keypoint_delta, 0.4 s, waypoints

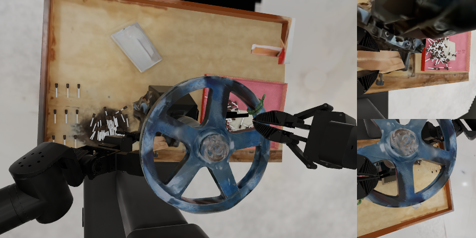R 295 456 -77, -42 90 10, 25 1 97, 0. L 143 797 -179, 71 71 -2, -4 1 -100, 29. Camera 905, 28 95 -13, 96 -29 0

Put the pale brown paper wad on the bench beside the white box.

R500500500 L424500533499501512499501486
